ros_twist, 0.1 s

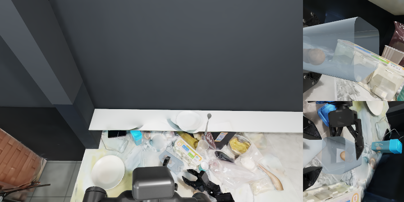R 252 -265 139, 56 56 -62, 72 -70 2, 55. L 373 -167 80, 89 -44 -14, -29 -29 -91, 66. Camera -53 10 1303, 65 -2 -76, 0 -100 3

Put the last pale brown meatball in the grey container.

right_twist: {linear: {x: -0.181, y: -0.155, z: -0.101}, angular: {x: -0.27, y: 0.30, z: 0.14}}
right_gripper: {position: 0.056}
left_twist: {linear: {x: 0.000, y: 0.000, z: 0.000}, angular: {x: 0.00, y: 0.00, z: 0.00}}
left_gripper: {position: 0.025}
